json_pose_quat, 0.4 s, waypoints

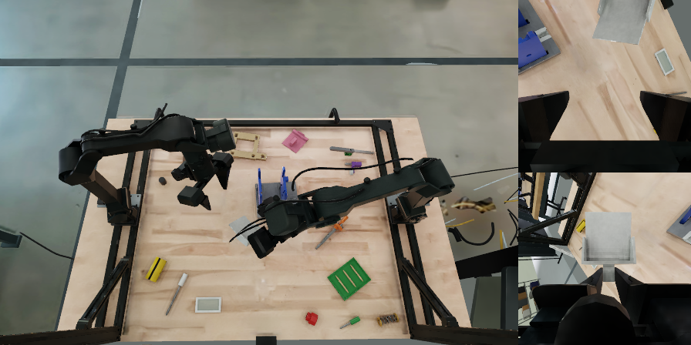R -122 17 188, -16 61 -77, 54 -60 -59, 16. L -2 139 214, -43 -26 -87, -84 46 28, 79. Camera -302 28 1027, 42 -1 -91, 0 -100 1
{"right": {"position": [-0.122, 0.017, 0.188], "rotation": [0.336, -0.894, -0.295, -0.021], "gripper": 0.016}, "left": {"position": [-0.002, 0.139, 0.214], "rotation": [0.259, 0.519, -0.815, -0.004], "gripper": 0.079}}

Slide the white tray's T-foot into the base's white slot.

{"right": {"position": [-0.112, -0.005, 0.126], "rotation": [0.162, -0.969, -0.168, -0.085], "gripper": 0.000}, "left": {"position": [-0.002, 0.139, 0.213], "rotation": [0.262, 0.518, -0.814, -0.003], "gripper": 0.080}}
